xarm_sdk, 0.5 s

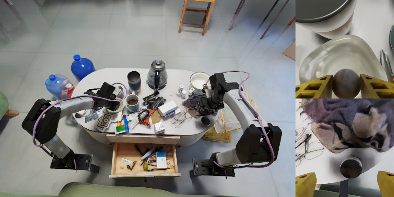R 293 -349 126, 16 2 -99, 17 -99 1, 70. L 338 188 39, 39 -18 -90, -42 -91 -1, 30. Camera -106 -44 901, 50 3 -87, 4 -100 -1
right.set_servo_cartesian([293.4, -348.7, 125.9, 179.5, -9.3, 10.0])
right.set_gripper_position(630)
left.set_servo_cartesian([338.1, 187.7, 38.9, -179.7, -25.3, -25.3])
left.set_gripper_position(274)

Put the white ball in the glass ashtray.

right.set_servo_cartesian([293.4, -348.9, 125.9, 179.4, -9.3, 10.1])
left.set_servo_cartesian([337.6, 188.8, 37.1, -179.6, -25.3, -25.3])
left.set_gripper_position(210)
